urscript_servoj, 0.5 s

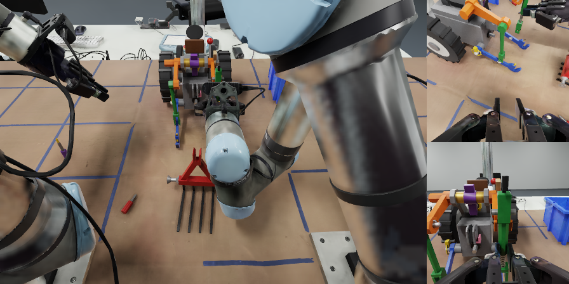R joints 130 -51 133 -244 -129 12, 451 -49 164, 97 -1 -24, -1 -100 0, 13. L joints -65 -74 -132 -69 54 94, 414 244 212, 21 -57 -79, -93 -38 3, 24. Camera -127 -1 562, 71 -5 -70, -5 -100 1
servoj([2.2625, -0.8949, 2.3231, -4.2633, -2.2474, 0.2091]) # right
rq_move(216) # right
servoj([-1.1272, -1.2846, -2.2961, -1.2009, 0.9361, 1.6474]) # left
rq_move(185) # left

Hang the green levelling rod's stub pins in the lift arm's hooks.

servoj([2.2484, -0.8925, 2.3148, -4.2587, -2.2337, 0.2046]) # right
rq_move(254) # right
